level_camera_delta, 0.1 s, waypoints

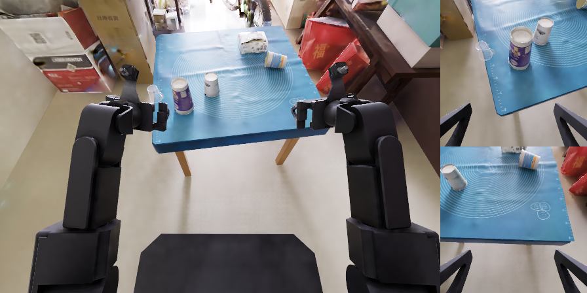R 246 401 353, -13 65 75, 99 0 17, 99. L -193 407 351, 13 67 73, 98 1 -18, 99. Base. Camera 588, 0 86 50, 100 0 0

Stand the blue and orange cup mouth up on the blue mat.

R500501500500500500499 L500500500500500500500 B514501500
